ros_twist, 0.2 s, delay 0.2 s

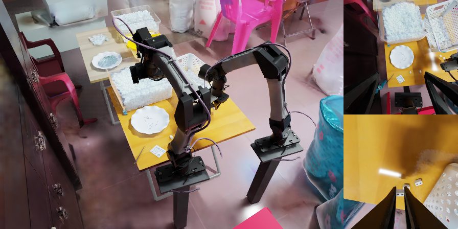R 291 -58 41, -1 -1 -100, 91 42 -1, 15. L 274 275 319, 47 1 -88, -1 -100 -1, 90. Camera -559 448 991, 66 -21 -72, -31 -95 -1

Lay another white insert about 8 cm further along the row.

right_twist: {linear: {x: -0.066, y: 0.097, z: 0.017}, angular: {x: 0.00, y: 0.00, z: -0.23}}
right_gripper: {position: 0.013}
left_twist: {linear: {x: 0.000, y: 0.000, z: 0.000}, angular: {x: 0.00, y: 0.00, z: 0.00}}
left_gripper: {position: 0.090}
